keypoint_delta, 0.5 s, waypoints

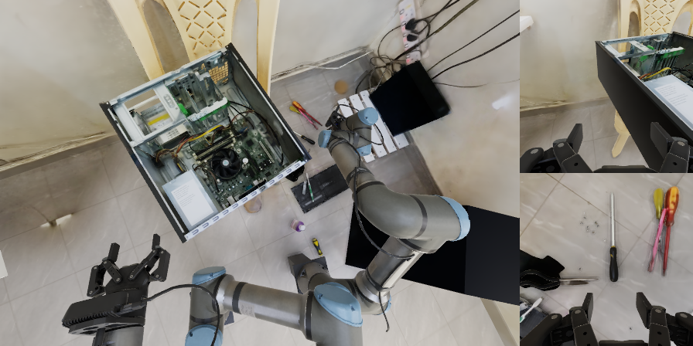R 486 995 376, -16 98 9, 51 0 86, 59. L -233 510 -84, -17 53 83, 98 -2 21, 88. Camera 1180, 12 98 15, 99 -12 0

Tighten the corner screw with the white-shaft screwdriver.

R493619519500501492502501502
